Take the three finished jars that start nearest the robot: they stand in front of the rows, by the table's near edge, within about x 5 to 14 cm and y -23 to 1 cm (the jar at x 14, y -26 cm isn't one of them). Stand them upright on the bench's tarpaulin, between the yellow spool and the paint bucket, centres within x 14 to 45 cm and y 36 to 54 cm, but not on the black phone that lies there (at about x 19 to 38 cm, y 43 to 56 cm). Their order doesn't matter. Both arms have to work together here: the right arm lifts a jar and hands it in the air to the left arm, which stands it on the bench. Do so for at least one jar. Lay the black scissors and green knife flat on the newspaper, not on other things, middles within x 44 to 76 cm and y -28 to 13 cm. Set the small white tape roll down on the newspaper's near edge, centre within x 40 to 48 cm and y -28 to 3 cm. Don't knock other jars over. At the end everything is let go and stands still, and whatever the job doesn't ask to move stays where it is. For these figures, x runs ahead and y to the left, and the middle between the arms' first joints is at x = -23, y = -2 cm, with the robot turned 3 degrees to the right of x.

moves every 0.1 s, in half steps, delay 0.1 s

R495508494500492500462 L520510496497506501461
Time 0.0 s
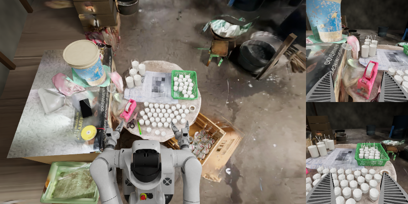C562 R554807366498539592600503501119e538752206 L426806366498536593600497503119e444753205

R488518490502486501461 L540520493497512501461
R479534481504472501481 L580542485495526503481e421494490
R472550470504460501500 L609556479492534504500e401500495
R466556467506454500500 L627562476492540504500
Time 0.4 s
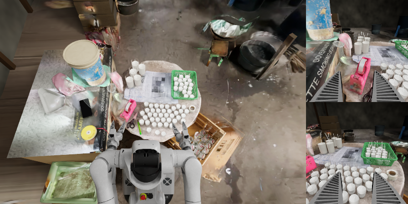C562 R550814362480538590598503520078e545755207 L440813364512540591599498488078e435753205

R464556468508452500500 L623564475492540504500
R465556470506450500500 L624562478492540504500
R467554473506450500500 L624562480492540504500
R466554475508450500500 L620564478492538504500
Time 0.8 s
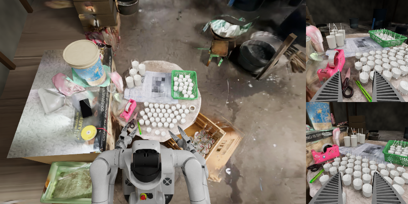C562 R543825354452535581587503550078e558762211 L462824360533544584593500464079e424758208

R466556475508452500500 L620564478492538506500
R465558498508464500500 L602568496494530505500
R462558515506476500500 L581570515497522503500
R472542523504488499500 L550556522499512502500
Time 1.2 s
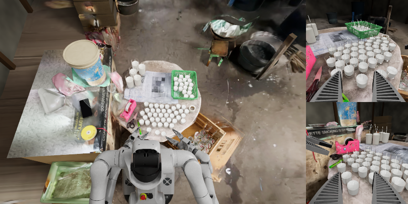C562 R536839350431532565569502573078e570773222 L485837357550549571582499443079e418770217

R483524522 L524538524
R490510512 L508518515
R496502505 L502504507
hold
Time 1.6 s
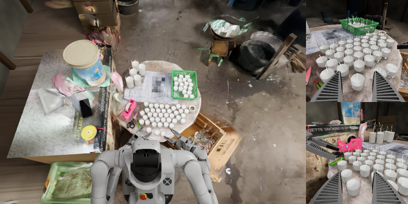C562 R533843352429531563566501575078e570778228 L490844360552550570580500440079e418777224

hold
hold
hold
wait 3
R491518501500500500492 L505512504500500500491
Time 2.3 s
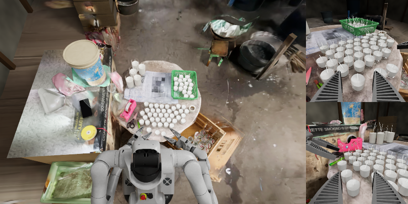C562 R532843353428531563566501575078e570779228 L490844360552549570580500440079e418777224

R482534505500500500492 L508524509500500500491
R474552509 L512536514
R469566511 L515544519
R478558516 L513540519
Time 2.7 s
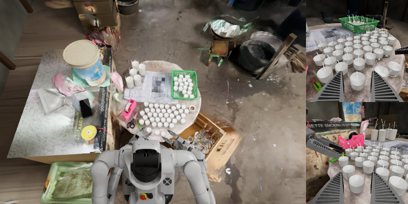C562 R528853353428532562566501575070e567782231 L492850362552550570580500440069e419780227

R486546519 L512532516
R491530514 L509520511
R497518510 L506512506
R498508506 L503506503
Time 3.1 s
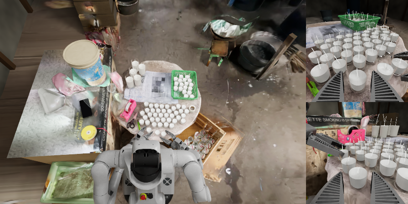C562 R525861355428531562566501575070e564787236 L494856365552550570580500440069e420783231

hold
hold
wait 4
R500500500501500498493 L502498501498500499493
R502500501501500498493 L502498501498500499493
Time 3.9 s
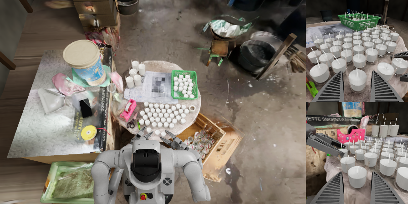C562 R524862355429531563566500575069e564788237 L494857365552550570580500440068e420784231

R501498498500500500486 L501500498500500500486
R501500498500500500486 L501500498500500500486
R501500498500500500486 L501500498500500500486
R501500498500500500486 L501502498500500500486
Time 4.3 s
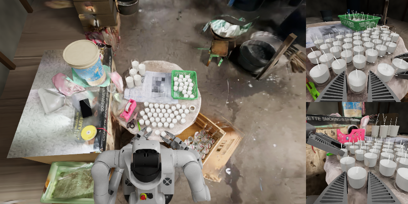C562 R524862356429531563566500575048e564788237 L494856365552549570580500440052e420784231

R501500498500500500486 L501502498500500500486
R501500498500500500486 L501502498500500500493
R503502499500500500493 L500502500500500500493
R502500501500500500493 L500502500500500500493
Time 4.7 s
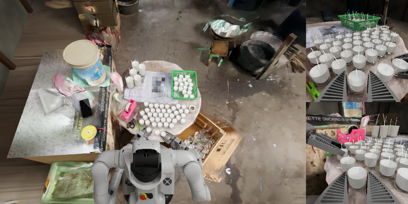C562 R524862355429531563566500575047e564788237 L494856365552549570580500440052e420784231

R500500500500500500493
R502494501 L499478497
R503486499 L497454497
R507472498 L493414496
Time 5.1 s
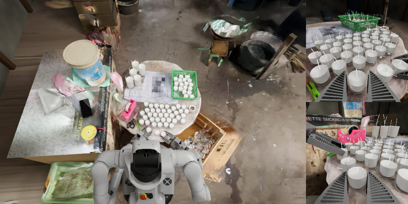C562 R524861355428531563566499575047e564787236 L494854365552550570580500440052e420783230

R508460496 L487388496
R508448494 L455388511500498500490
R509440492 L425402525499496502490
R502438494 L403418541499494502490
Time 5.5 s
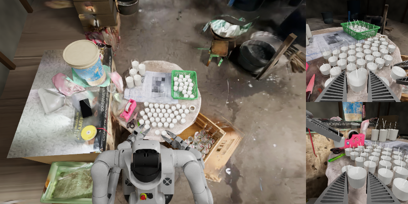C562 R525850355428531563566499575047e566783231 L485832366551550570581500441052e418780227

R495438496 L394428551503494499490
R474450511 L391432556503492499490
R454464521 L393434555502492501490
R439482527 L394430557502494501490
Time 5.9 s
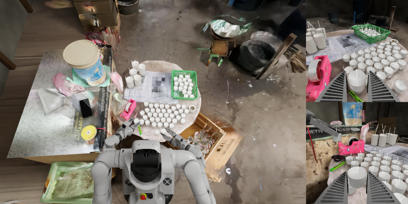C562 R522840356429531563566499575047e567779227 L465821375548551572583499445052e415782231

R436494530 L392430557503494499490
R436494537 L392430557504494499490
R437492541 L392434557504494501490
R439494540 L391442561502492501490
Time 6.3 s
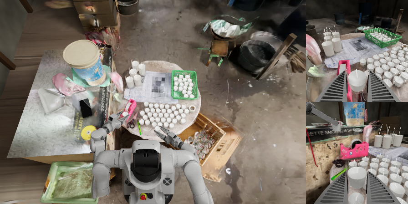C562 R507839362428532562566500575047e564782229 L439807386544550574586499449052e407788245

R441494540 L388448564502490501490
R446492538 L386458570502486501490
R451492537 L386466571502484501490
R455494532 L385478573502480501490
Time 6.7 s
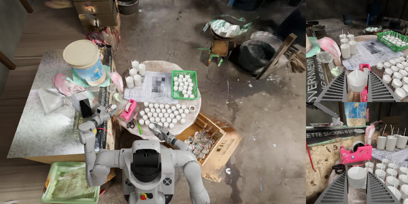C562 R496838367428531562566500575047e560785232 L419801397538551577590500456052e398788258

R459492531 L384488577502478501490e464488556
R464492529 L385494575502478501490e469488553
R467494525 L388496572502478501490
R472496523 L403498564502480501490
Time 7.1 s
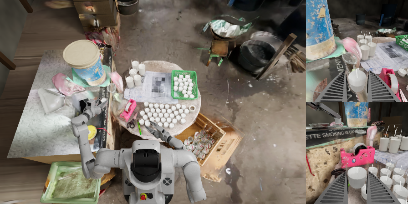C562 R488838372428531562566500575047e557788236 L396800412526550582595499470052e392787269

R475496521 L420500557502484501490
R480498517 L452520533502490501490
R485498514 L481538515
R490498512 L496538505
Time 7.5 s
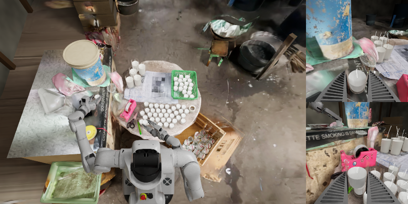C562 R483837374428531562566500575047e555790238 L383804421518550585598499479052e391787276

R493500510 L497528501
R496500507 L498512499
R498500506 L498504499
R499500504
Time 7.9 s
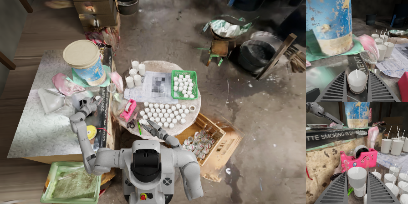C562 R481837375428531562566500575047e554790239 L383808421518550585598499479052e393788275

R499500504
R501500504
hold
hold
hold
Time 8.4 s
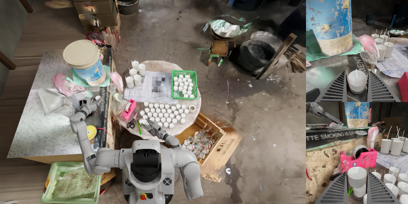C562 R481837376429531563566500575047e554791239 L383808421518550585598499479052e393788275

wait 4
L500500500500500500523
L500500500500500500523
L498484487500500500515
L496470474
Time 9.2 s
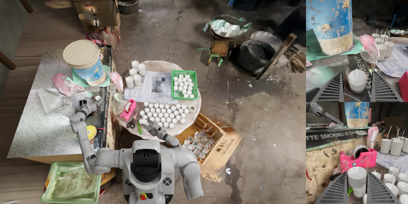C562 R481837376429531563566500575047e554791239 L382808420517550585598500480073e393788273

L508446448500504500500
L519432426
L558460422499510502500
L598494426499516502500
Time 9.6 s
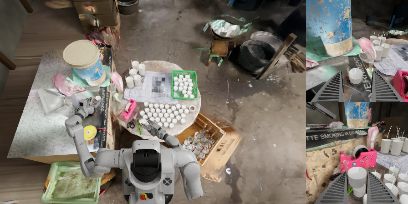C562 R481837376429531563566500575047e554791239 L385797408519550584597501477073e393787266

L612510428498516499500
L612514430499516497500
L616514429499516497500
L616512429498516499500
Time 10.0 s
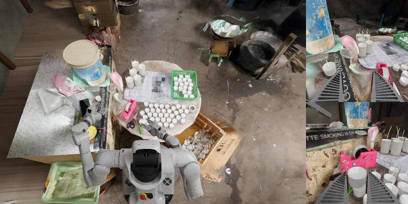C562 R481837376429531563566500575047e554791239 L407800393528551581594500467073e399787252

L615512433498518499500e531482426
L612514434500518500500e529474425
L614522437500518500500
L617526440498520499500
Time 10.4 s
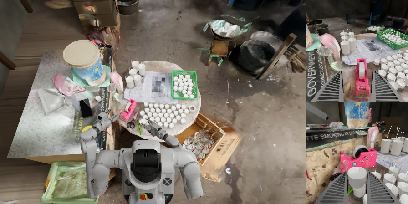C562 R481837376429531563566500575047e554791239 L427803382537551578590500457073e405784240

L612532449497520501500
L611536453499520502500
L612538457500520500500
L612542457500520500500
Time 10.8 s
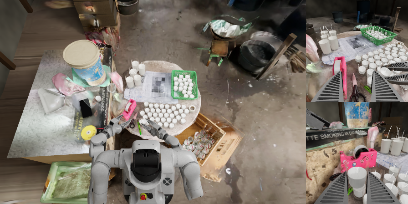C562 R481837376429531563566500575047e554791239 L454811371548552571583500444073e408779230

L599540464499520502500
L587536468497518501500
L561522479500512500500
L540514485500508500500
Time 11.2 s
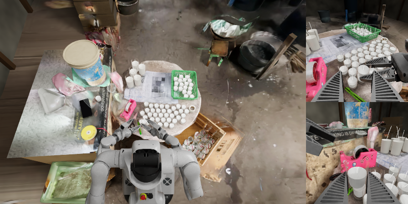C562 R481837376429531563566500575047e554791239 L470818366555553565576499435073e406776229

L521506492
L507500498
hold
hold
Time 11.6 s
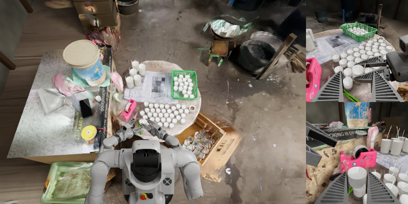C562 R481837376429531563566500575047e554791239 L473819364556553563575500434073e405777230

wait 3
L513508512
L524518524
L531530537
L536536545
L533530544
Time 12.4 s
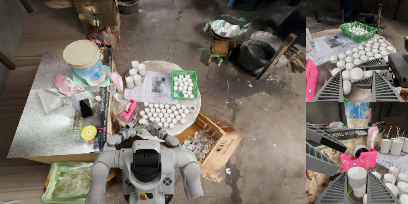C562 R481837376429531563566500575047e554791239 L480825370557553563574499433073e406782237

L526524537
L518516524
L510510516
L504506508
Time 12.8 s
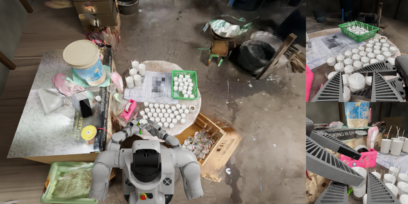C562 R481837376429531563566500575047e554791239 L485828376557553563574500433073e407787244

L499502502
L500500500
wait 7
L500500500500500500493
L500500500500500500493
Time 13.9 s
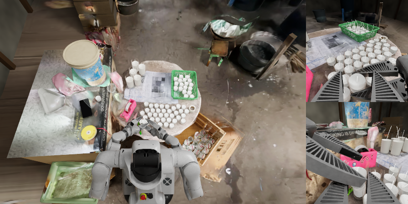C562 R481837376429531563566500575047e554791239 L485829376557553563575499433070e407788244

L500500500500500500486
L500500500500500500486
L500500500500500500486
L500500500500500500486
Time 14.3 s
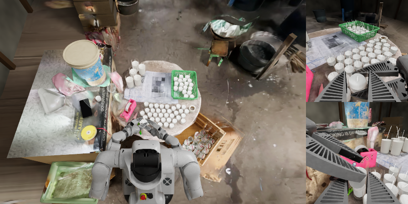C562 R481837376429531563566500575047e554791239 L485829376557553563575500433054e407788244

L500500500500500500493
R500500500500500500540 L500500500500500500493
R500500500500500500540 L502500501500500500493
R514494488500500500526
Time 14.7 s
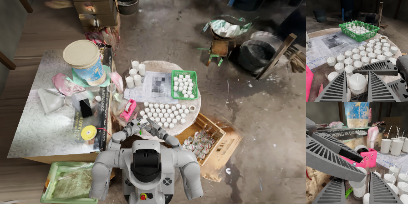C562 R481837376429531563566500575081e555790238 L485829376557553563575499433053e407788244

R529486473500500500507
R564480461499494491500 L492482500
R591478457499488483500 L483462501
R597492484499480470500 L453442511502496501490
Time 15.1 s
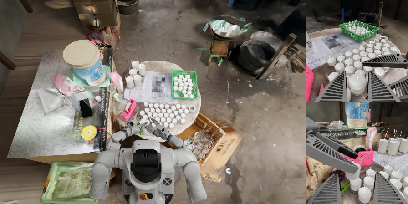C562 R492833372429534562564496577087e560788237 L484827376556553563575499434053e407788245

R593504512498472458500 L428430517500494500490
R596498536502470454500 L411436525500492500490
R598496541504470453500 L400442532503490499490
R602498542505470451500 L398448533501488498490
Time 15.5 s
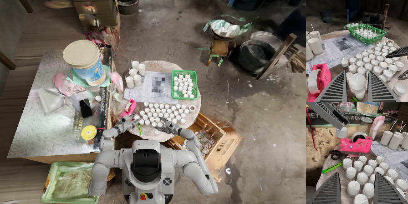C562 R512834374431555548545481587087e579787248 L467814380552553566578500438053e403787247

R606498543505470451500 L398448533501488498490
R607498546503470451500 L397446535501488498490
R609496548503472451500 L395450535500488500490
R609496548505472451500e587418596 L393454536500488500490
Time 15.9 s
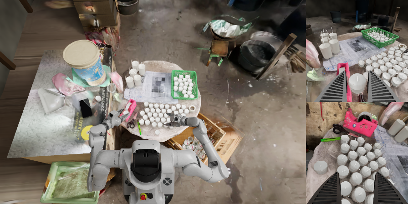C562 R535835383447578534514468594087e599779270 L441803387545553571584500446053e399787253

R606496543504470453500e582402588 L391458535500486500490
R607496541502468453500 L387468534500484500490
R606492543502468453500 L386476532500482500490
R609484553507470452500 L382490528501478498490e476484503
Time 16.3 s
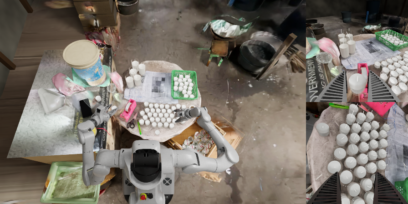C562 R556837389469592525482469593087e611765287 L417796394536553576590500457053e393785258

R609480555507470452500 L380496528501476498490e481484500
R607480554507470452500 L384504525499478502490
R605476560508470454500 L394504524500480500490
R599490566504472459500 L407510522502482501490
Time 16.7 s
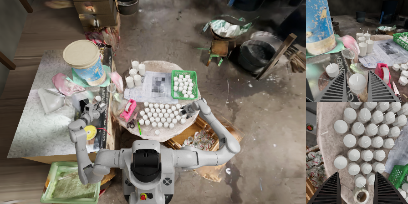C562 R580837398498597523453478586087e613759299 L394796399524553581596499472053e391784260

R596504574503474463500 L421516518502484501490
R574510586505482476500 L457530510502490501490
R556518584504490487500 L484540504
R529522561503496497500 L500538500
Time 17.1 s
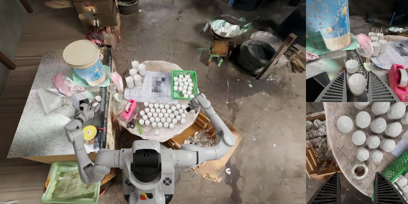C562 R596841410513596525440488579087e609761308 L384801401517553583598500480053e392785260

R510516541e491496531 L498528499
R505510518e499488516 L500514500
R504490514 L500506500
R497496501
